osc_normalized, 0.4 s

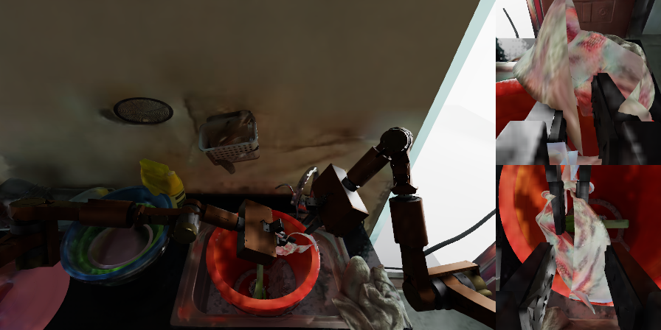R 517 -154 277, -1 47 -88, 100 -1 -1, 22. L 509 -114 217, 0 -89 -46, -100 0 0, 9. Base. Camera 113 2 757, 81 0 -58, 0 -100 0

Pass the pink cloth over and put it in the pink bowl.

[0.008, -0.136, 0.166, -0.004, 0.000, 0.006, 0.50, 0.000, 0.000, 0.000, 0.000, 0.000, 0.000, 1.00, 0.000, 0.000, 0.000]
